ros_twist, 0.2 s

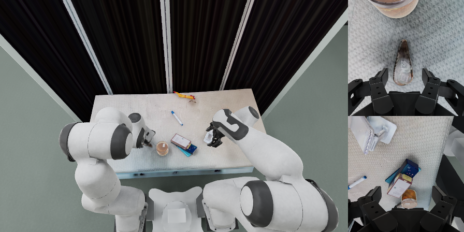R 322 -214 186, 4 49 -87, -100 7 0, 85. L 381 184 30, 0 0 -100, -86 52 0, 58. Camera -97 -4 1168, 51 -2 -86, -5 -100 -1

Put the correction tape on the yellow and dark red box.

right_twist: {linear: {x: 0.000, y: 0.000, z: 0.000}, angular: {x: 0.00, y: 0.00, z: 0.00}}
right_gripper: {position: 0.085}
left_twist: {linear: {x: 0.000, y: 0.001, z: -0.003}, angular: {x: 0.00, y: 0.01, z: -0.01}}
left_gripper: {position: 0.052}
